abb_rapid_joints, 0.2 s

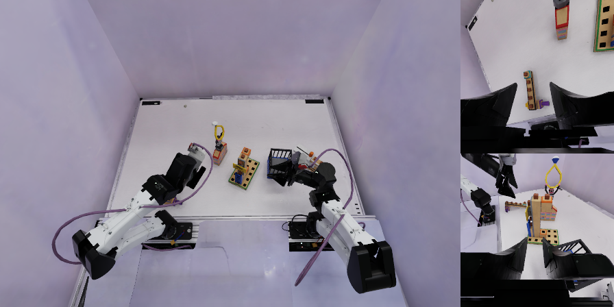R joints 9 42 10 33 -59 1, 198 -127 177, 37 93 -1, 93 -37 -2, 35. L joints -41 46 41 -41 -26 4, 211 224 155, 76 -8 -65, -40 -84 -36, 72. Camera -178 27 953, 51 1 -86, 0 -100 -2
T_ROB_R: MoveAbsJ [9.0,42.0,9.7,32.6,-59.2,1.2], vmax, fine, tool0;
T_ROB_R: g_MoveTo 34.8;
T_ROB_L: MoveAbsJ [-40.9,45.5,40.5,-41.3,-25.6,3.8], vmax, fine, tool0;
T_ROB_L: g_MoveTo 72.1;

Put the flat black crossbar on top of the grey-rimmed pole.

T_ROB_R: g_MoveTo 35.7;
T_ROB_L: MoveAbsJ [-27.1,49.9,45.0,-52.0,-15.4,8.4], vmax, fine, tool0;
T_ROB_L: g_MoveTo 71.9;
